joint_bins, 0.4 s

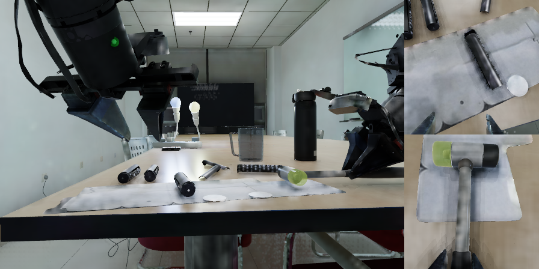R joints -10 132 102 -76 -42 -113, 399 -257 26, -9 70 -70, 99 12 -1, 17. L joints -54 82 48 -18 -28 -31, 274 70 93, 69 -14 -71, -21 -98 0, 38. Camera -46 -13 97, 100 2 -2, 2 -100 -1

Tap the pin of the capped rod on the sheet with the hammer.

146 96 102 136 131 146 0 128 127 128 128 129 129 111
